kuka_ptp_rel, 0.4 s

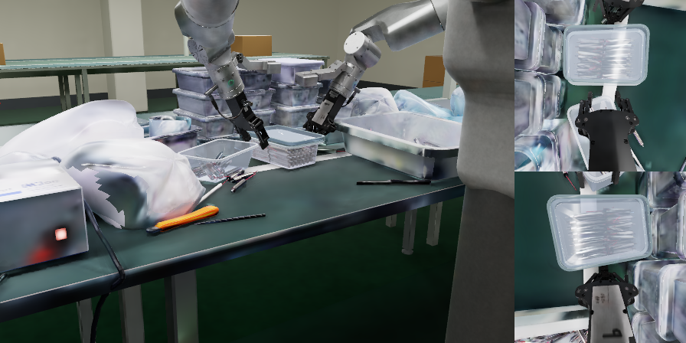R joints 93 19 -124 -62 59 10 38, 553 -35 42, 17 49 -86, 98 -1 19, 0. L joints -92 37 115 -67 -54 15 -49, 544 135 68, 15 -50 -85, -98 -17 -8, 53. Camera -383 718 315, 81 -52 -28, -54 -84 0

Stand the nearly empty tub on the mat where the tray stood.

R: PTP_REL {A1 5.05, A2 -2.57, A3 2.85, A4 -5.69, A5 9.09, A6 30.32, A7 -10.10}
R: GRIP(15.0)
L: PTP_REL {A1 0.44, A2 25.38, A3 -3.42, A4 -28.16, A5 3.44, A6 3.33, A7 18.36}
L: GRIP(33.4)
